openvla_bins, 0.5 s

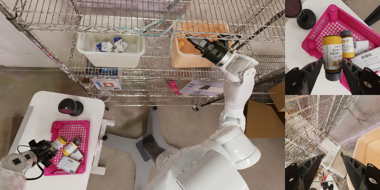R 206 -248 557, -82 -57 7, 28 -29 92, 57. L -486 287 686, -2 8 100, 63 77 -5, 49. Camera 876, 8 -29 -95

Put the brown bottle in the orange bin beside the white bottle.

65 194 107 92 116 85 239 155 55 133 114 162 199 24
